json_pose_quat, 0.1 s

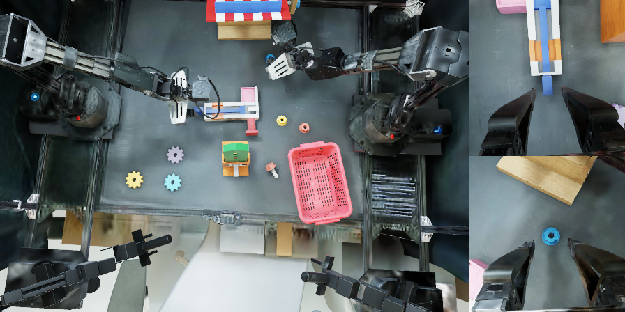R 196 -123 58, 54 41 -74, 59 -81 -2, 44. L 11 121 66, 4 -42 -91, -100 -9 0, 35. Camera -311 -21 1048, 18 1 -98, 6 -100 0
{"right": {"position": [0.196, -0.123, 0.058], "rotation": [0.120, -0.888, -0.285, -0.340], "gripper": 0.044}, "left": {"position": [0.011, 0.121, 0.066], "rotation": [0.146, 0.720, -0.659, 0.160], "gripper": 0.035}}

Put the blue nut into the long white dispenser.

{"right": {"position": [0.203, -0.117, 0.044], "rotation": [0.115, -0.884, -0.300, -0.340], "gripper": 0.043}, "left": {"rotation": [0.146, 0.721, -0.659, 0.160], "gripper": 0.034}}
